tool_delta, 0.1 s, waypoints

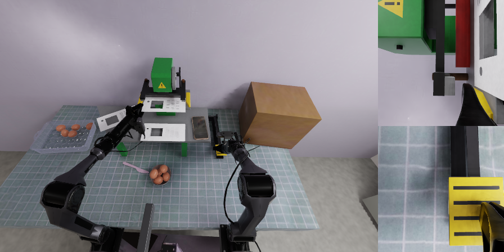R 224 808 485, -1 88 47, 100 0 2, 0. L -224 579 578, 43 -3 90, 1 100 3, 32. Camera 893, 2 78 63, 100 -3 0

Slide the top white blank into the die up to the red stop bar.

R500499500500501500500 L520510509498498501501
